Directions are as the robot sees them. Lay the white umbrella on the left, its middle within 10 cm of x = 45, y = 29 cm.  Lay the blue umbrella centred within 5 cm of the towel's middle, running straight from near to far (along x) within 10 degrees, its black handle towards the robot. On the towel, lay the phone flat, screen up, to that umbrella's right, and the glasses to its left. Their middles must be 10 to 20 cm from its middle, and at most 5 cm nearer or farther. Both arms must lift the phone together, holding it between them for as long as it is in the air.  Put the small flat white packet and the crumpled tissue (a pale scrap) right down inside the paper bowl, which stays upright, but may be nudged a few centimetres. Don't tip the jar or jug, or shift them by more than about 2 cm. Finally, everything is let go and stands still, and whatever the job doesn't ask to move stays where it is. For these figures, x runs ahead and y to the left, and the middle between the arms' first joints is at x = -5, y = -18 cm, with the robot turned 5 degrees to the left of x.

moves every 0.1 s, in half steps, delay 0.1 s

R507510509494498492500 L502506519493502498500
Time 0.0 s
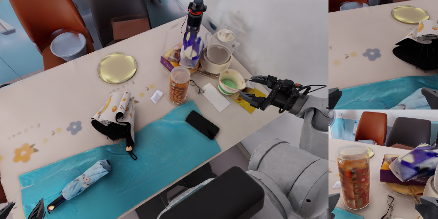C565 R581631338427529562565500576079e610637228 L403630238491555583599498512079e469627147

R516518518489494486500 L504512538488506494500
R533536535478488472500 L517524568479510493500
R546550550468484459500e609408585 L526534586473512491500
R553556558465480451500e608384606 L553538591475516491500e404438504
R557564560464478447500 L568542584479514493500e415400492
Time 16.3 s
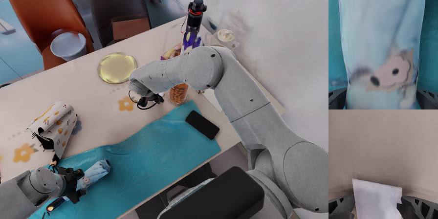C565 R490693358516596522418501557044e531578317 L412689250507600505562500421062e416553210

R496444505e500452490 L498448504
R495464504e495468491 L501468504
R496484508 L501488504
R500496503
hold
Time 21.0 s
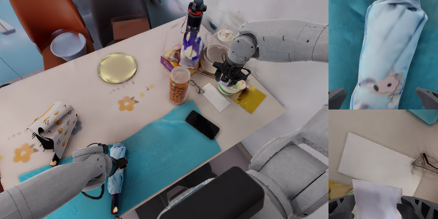C565 R575659362501600501416500555044e609554303 L449678265497600509597501523070e413561213

R587516557498504501500 L500480467502524499506
R569532543e506542518 L501482472500520500500
R537556522e503544520 L501486482500516500500
R513572507 L497490490500510500500
R504580499 L496494495
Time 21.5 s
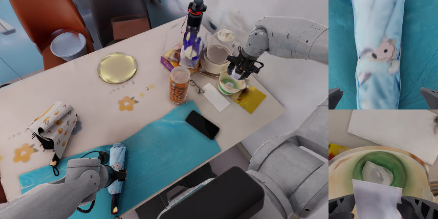C565 R591666373499600501417499556044e611563306 L449674257500600508600500503077e413561202

R506578498 L497496502
R505566496 L496498505
R503552498 L496498505e498506494
R502532499 L496498505e499506493
R502518499 L497500502
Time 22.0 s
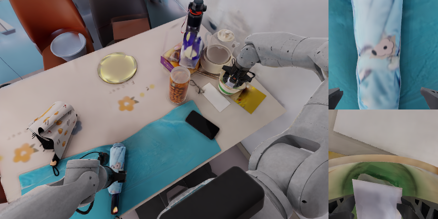C565 R592682373499600500418499557044e608569311 L449674257500600508600500502077e413561200

R501506502500500500514 L497500502
R501502502500500500510
hold
hold
hold
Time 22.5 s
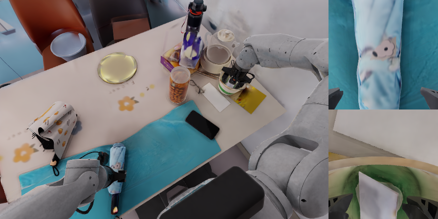C565 R592683373500600500418500557055e607570312 L449673257500600508600500502077e412561200

hold
R498492501 L498506501
R498482501 L498514501
R498464501 L500528503
R500452500 L500538503
R498438501 L500544503500498500500
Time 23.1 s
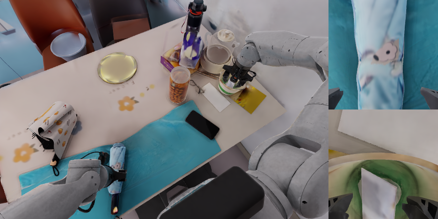C565 R592679373500600500418500557054e608568310 L449677258499600508600500502077e412563203

R497432502 L500546503
R495436504 L500546503
R497442502 L500544503500500497500
R498458501e516496485 L498534501
R498470501e514502489 L499522498
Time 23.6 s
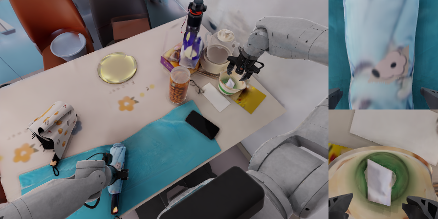C565 R592664373500600500418500557054e612563305 L448688259500600509600499503077e410568210

R496486501 L501510502500500500463
R497494502 L501504502500500500463
L501500502501500502477
L501500502501500502479
L501500502500500500479
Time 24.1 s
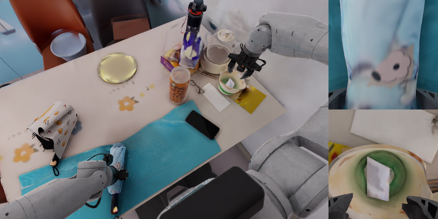C565 R592661373500600500418499557054e613563304 L448691259500600509600500504063e410569211

L501500502500500500479
L500488500
L500474500
L501468502
L501468502
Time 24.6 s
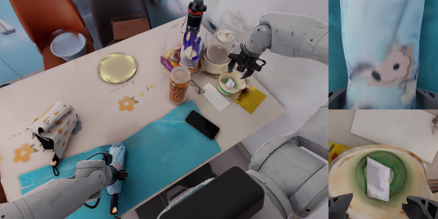C565 R592661373500600500418500557054e613563304 L448688259500600509600500504062e410568210

L501480502
L501492502
hold
hold
L507498509500488500490
L513498520500476500490
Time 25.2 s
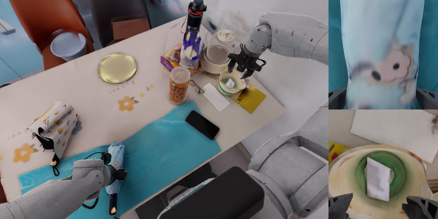C565 R592661373500600500418500557054e613563304 L448685259500600509600500506062e411567209

L522504538500462500490
L526512550500448500490
L521522540501464502490
L512530526501480502490
L507526509499490498490
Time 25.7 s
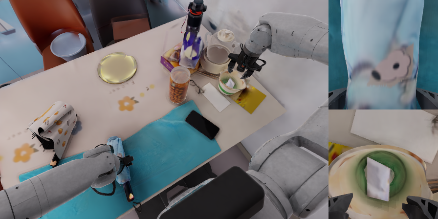C565 R592661373500600500418500557054e613563304 L453688268496600509592500539063e412569222

L502518503
L501508502500500500518
L500502503501500502518
L498500501501500502513
hold
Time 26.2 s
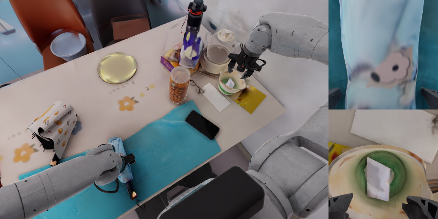C565 R592661373500600500418500557054e613563304 L454690268496600508591500542078e412571225

hold
hold
R493502488497500502500 L502486499
R484504477494502505500 L502472496
R470506458487502510505 L508444501502502499500
R461508444481502512505 L515424506502504499500
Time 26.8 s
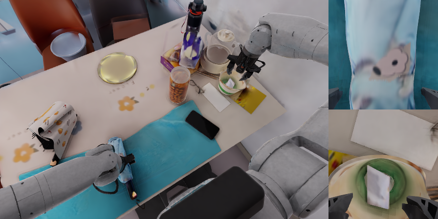C565 R589661370497600496418499557055e614563304 L454686268496600508591500541078e412569224

R452514428478504514507 L537430535508516501496
R445520419476504518505 L559442556512526503500
R442530416476504518505 L582460570514534505492
R445540419476504518500e518536497 L592472583516540505494
R447552419475504517500e512542503 L605488573517542502494e541510592
